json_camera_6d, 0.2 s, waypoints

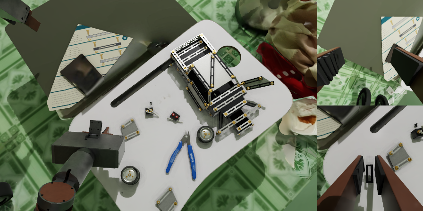R -151 73 683, 5 -26 97, 100 7 -3, 16. L -372 -231 701, 22 18 96, 91 31 -27, 72. Camera 719, -1 -29 -96
{"right": {"position": [-0.151, 0.073, 0.683], "rotation": [0.063, -0.964, -0.259, 0.997, 0.072, -0.028], "gripper": 0.016}, "left": {"position": [-0.372, -0.231, 0.701], "rotation": [0.340, -0.936, 0.094, 0.913, 0.305, -0.269], "gripper": 0.072}}

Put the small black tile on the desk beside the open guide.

{"right": {"position": [-0.156, 0.073, 0.683], "rotation": [0.056, -0.965, -0.257, 0.997, 0.065, -0.029], "gripper": 0.002}, "left": {"position": [-0.372, -0.233, 0.700], "rotation": [0.340, -0.936, 0.092, 0.913, 0.305, -0.270], "gripper": 0.072}}
